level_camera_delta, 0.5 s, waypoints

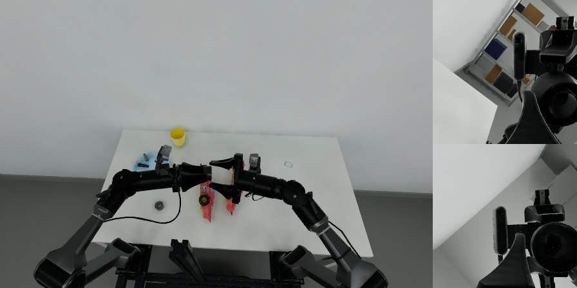R -10 597 309, -92 23 32, -3 77 -64, 62. L -44 594 309, 99 -1 12, 8 -61 -78, 45. Camera 1023, -1 82 57, 100 1 0

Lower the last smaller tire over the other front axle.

R492500504501500500501 L500500500499501500489
